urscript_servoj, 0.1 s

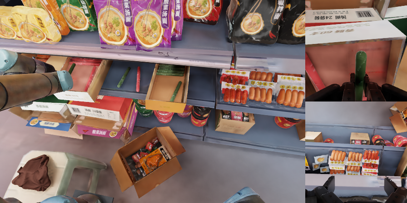R joints 45 -127 110 -95 -70 -41, 379 -360 426, 49 1 -87, -3 100 0, 88. L joints 111 -70 115 -163 -103 23, 558 603 104, 49 -3 -87, 7 100 0, 17. Camera 80 2 745, 51 17 -84, 18 -98 -9
servoj([0.7934, -2.2142, 1.9224, -1.6663, -1.2150, -0.7239]) # right
rq_move(0) # right
servoj([1.9412, -1.2231, 2.0120, -2.8445, -1.7914, 0.4005]) # left
rq_move(207) # left

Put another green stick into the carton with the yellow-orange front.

servoj([1.9492, -1.2317, 2.0213, -2.8654, -1.8057, 0.4016]) # left
rq_move(210) # left
